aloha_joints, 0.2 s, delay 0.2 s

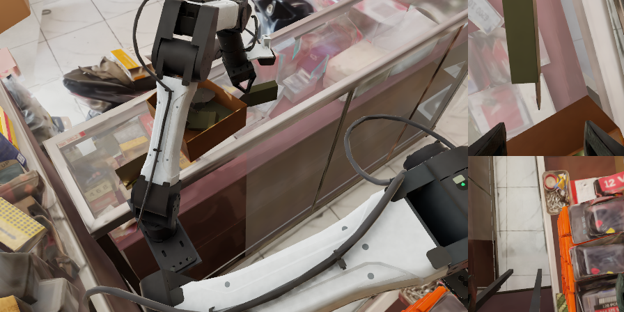R joints -12 77 98 -83 -5 -11, 276 -194 511, 48 -1 -88, 0 -100 1, 98. L joints 40 134 105 -53 11 54, 384 434 207, 22 -7 -97, -25 -97 1, 57. Camera -33 -198 957, 29 48 -83, 85 -52 0
[0.706, 2.342, 1.828, -0.932, 0.194, 0.943, 0.58, -0.212, 1.337, 1.711, -1.454, -0.090, -0.192, 1.00]

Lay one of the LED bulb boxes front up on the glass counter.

[0.934, 1.844, 1.084, -0.569, 0.281, 1.475, 0.76, -0.212, 1.337, 1.711, -1.454, -0.090, -0.192, 1.00]
